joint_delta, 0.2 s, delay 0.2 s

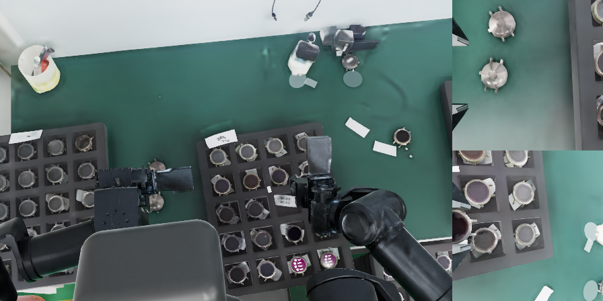R joints 24 -49 8 -125 -83 45 -51, 299 -288 78, 44 -3 -90, -7 -100 0, 39. L joints -26 28 -77 -111 -59 77 -90, 300 89 67, 1 -1 -100, -100 -1 -1, 64. Camera 68 -80 1245, 27 -3 -96, -10 -99 0

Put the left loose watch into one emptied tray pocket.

R519504536474548496513489 L500500500500500500500502
